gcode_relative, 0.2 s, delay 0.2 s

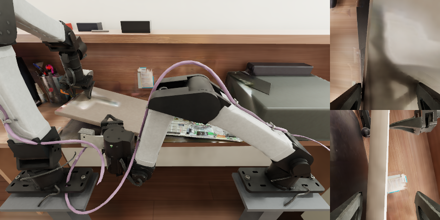R 188 203 77, 91 40 5, 4 -21 98, 55. L 330 356 118, 22 15 -96, 4 -99 -14, 57. Camera -249 2 417, 84 0 -54, 0 -100 0

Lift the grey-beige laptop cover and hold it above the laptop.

T1 G91 G1 X0.3 Y0.1 Z1.2 A0.0 B0.0 C0.0 S54.3
T2 G91 G1 X0.0 Y0.0 Z0.0 A0.0 B0.0 C-0.3 S54.2
